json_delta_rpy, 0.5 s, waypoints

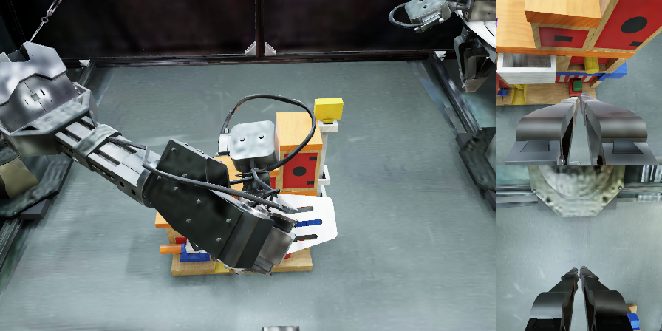R -2 -312 210, 0 0 -100, -100 2 0, 0. L -215 -13 136, 65 -16 -74, -2 -98 19, 0. Camera -562 8 586, 72 3 -70, 1 -100 -3

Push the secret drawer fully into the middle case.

{"right": {"position": {"x": -0.1, "y": -0.2, "z": 0.0}, "rotation": {"roll": 0.0, "pitch": 0.0, "yaw": 0.1}}, "left": {"position": {"x": -5.4, "y": 26.9, "z": -2.6}, "rotation": {"roll": 10.6, "pitch": 0.9, "yaw": -2.7}, "grip": 0.30}}
